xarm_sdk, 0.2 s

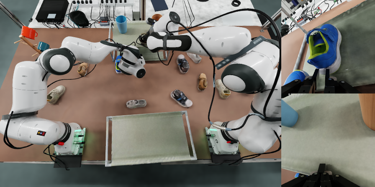R 627 13 204, 34 46 -82, 12 -89 -44, 0. L 625 140 34, 77 33 -54, 0 -86 -52, 16. Camera -50 18 932, 35 1 -94, -1 -100 -1
right.set_servo_cartesian([627.3, 12.6, 203.5, -151.6, -20.8, -2.9])
right.set_gripper_position(0)
left.set_servo_cartesian([625.2, 139.9, 33.6, -136.5, -41.6, -32.3])
left.set_gripper_position(156)

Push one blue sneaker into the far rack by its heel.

right.set_servo_cartesian([623.7, 14.6, 190.6, -151.9, -19.7, -2.2])
left.set_servo_cartesian([631.3, 142.7, 45.3, -135.1, -41.4, -31.7])
